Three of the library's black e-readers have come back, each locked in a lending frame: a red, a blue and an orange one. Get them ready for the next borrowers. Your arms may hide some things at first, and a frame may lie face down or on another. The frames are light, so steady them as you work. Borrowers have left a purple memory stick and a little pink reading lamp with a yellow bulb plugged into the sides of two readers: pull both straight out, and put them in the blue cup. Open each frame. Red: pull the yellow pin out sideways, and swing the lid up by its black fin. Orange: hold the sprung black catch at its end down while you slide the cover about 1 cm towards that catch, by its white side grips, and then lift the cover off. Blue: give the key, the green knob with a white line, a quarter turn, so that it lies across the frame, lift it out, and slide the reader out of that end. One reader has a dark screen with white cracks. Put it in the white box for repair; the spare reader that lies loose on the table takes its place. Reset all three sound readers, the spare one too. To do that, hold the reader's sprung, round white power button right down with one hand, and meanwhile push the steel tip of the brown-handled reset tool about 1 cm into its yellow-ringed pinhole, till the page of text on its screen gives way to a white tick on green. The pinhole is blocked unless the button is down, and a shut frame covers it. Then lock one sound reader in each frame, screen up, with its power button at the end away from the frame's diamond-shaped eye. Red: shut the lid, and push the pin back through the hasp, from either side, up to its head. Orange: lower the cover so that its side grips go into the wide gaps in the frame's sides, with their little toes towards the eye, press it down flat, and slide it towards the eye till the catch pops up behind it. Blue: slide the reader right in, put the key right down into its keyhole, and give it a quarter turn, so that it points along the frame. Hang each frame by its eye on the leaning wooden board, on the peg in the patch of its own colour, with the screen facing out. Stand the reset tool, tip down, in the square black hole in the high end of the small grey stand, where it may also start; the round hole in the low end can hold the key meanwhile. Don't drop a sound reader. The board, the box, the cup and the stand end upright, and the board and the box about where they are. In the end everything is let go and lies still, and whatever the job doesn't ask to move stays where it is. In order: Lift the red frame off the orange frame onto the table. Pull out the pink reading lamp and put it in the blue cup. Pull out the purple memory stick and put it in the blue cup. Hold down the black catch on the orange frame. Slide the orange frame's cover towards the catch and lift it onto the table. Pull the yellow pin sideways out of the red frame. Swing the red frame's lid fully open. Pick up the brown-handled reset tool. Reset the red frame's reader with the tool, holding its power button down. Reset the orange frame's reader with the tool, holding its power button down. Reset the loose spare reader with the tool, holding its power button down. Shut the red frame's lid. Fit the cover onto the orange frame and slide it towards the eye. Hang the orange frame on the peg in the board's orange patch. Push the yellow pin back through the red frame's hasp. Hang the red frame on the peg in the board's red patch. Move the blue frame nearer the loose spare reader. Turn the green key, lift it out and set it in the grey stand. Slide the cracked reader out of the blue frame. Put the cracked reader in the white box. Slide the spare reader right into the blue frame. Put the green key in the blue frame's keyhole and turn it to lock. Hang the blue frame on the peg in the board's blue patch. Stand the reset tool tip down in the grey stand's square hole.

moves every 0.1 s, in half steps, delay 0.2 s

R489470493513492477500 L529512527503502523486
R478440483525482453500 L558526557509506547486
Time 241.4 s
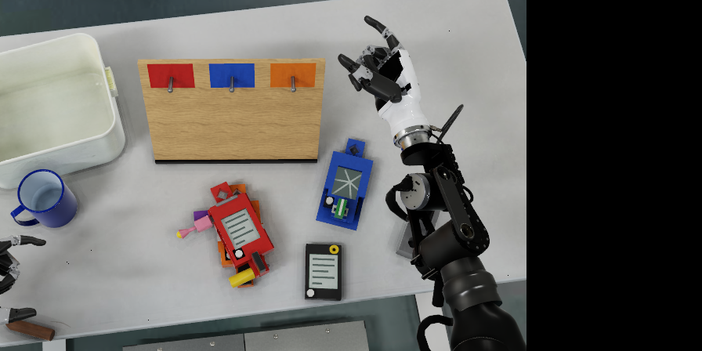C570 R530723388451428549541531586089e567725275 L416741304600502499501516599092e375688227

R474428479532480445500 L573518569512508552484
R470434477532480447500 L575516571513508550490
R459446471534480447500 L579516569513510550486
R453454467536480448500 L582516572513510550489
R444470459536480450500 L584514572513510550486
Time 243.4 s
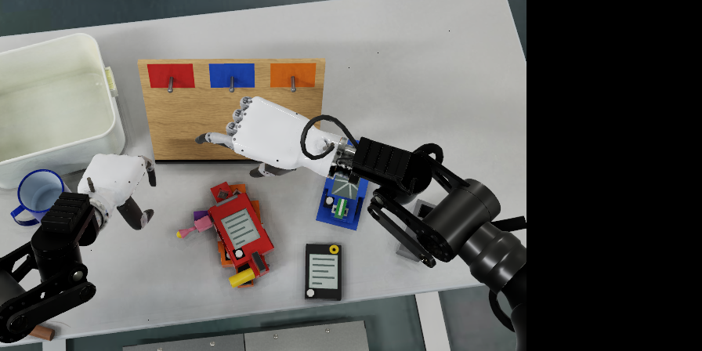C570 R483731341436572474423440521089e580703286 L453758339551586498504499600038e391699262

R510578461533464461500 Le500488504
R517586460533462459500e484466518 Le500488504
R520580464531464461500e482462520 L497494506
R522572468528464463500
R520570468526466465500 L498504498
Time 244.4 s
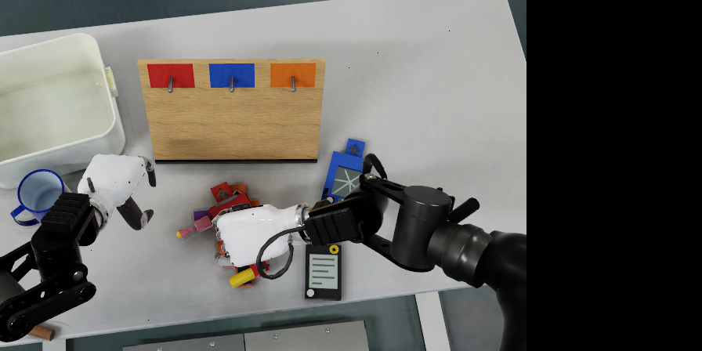C570 R490768324501600499411500455089e572694292 L453758338551586498504499600038e391698262

hold
hold
R500512498
R500522498
R502524498
R502520498e483486508
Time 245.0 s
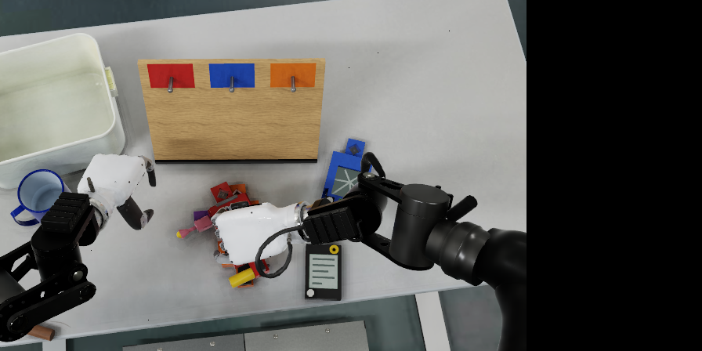C570 R490769324501600500411501455089e571693293 L453758339551586498504499600038e391698262

R502518500e481480510
R499510506
R498510504
R500514500
R500512498e483488506
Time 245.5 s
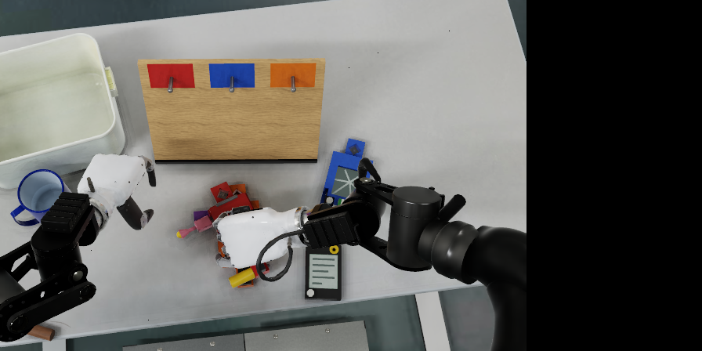C570 R490773324501600500411501455089e568692294 L453758339551586498504499600038e391698262

R500506498500500500464e485484506
R500498504502498498464
R500498502500500500486
R500500502500500500488
R500500502502500500488
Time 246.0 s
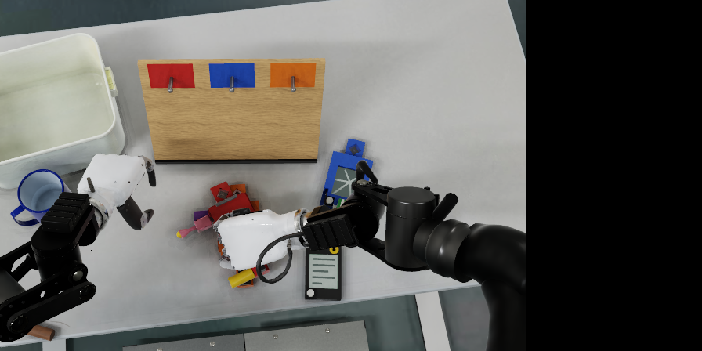C570 R490775324501600499411501454069e566691294 L453758339551586498504499600038e391698262

R500500500500500500488
hold
hold
hold
hold
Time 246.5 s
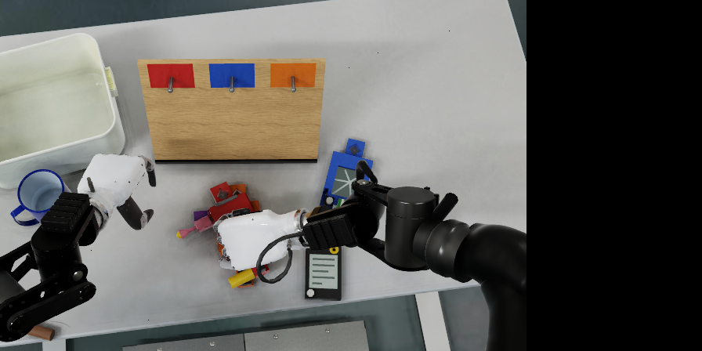C570 R490775324501600499411501454069e566691294 L453758339551586498504499600038e392698263

R498488502500502500490 L534508502
R498476502500504500490 L568518506
R493474507502520500490 L594520505
R489480511502536502490 L594520505
R485486504500540502490 L560510501
R485490504500540500490e494486503 L526502499
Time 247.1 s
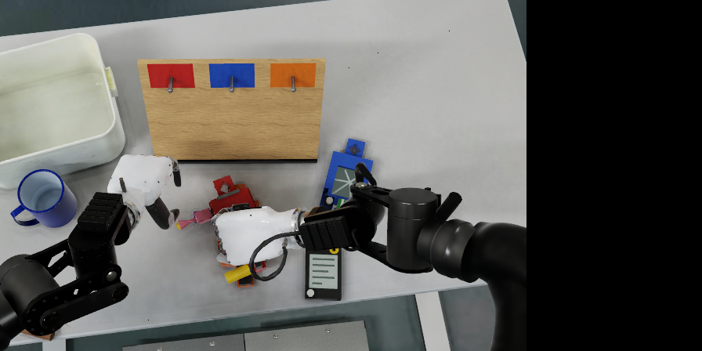C570 R489772325501600500405501468069e567688295 L467763340550586499503499600038e398702268

R490494501500522500490e490486503
R494498495
hold
hold
hold
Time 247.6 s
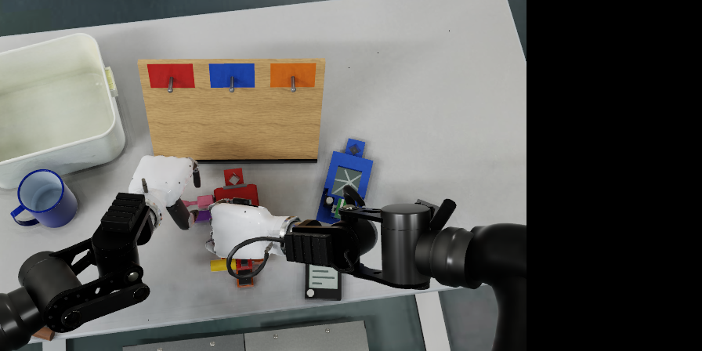C570 R488770326501600500401501486069e567686295 L470763340551586498504500600038e402704270

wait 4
L502510500
L504520502500500502500
L506524499
L508518497
L506516497498502502500
L504516498
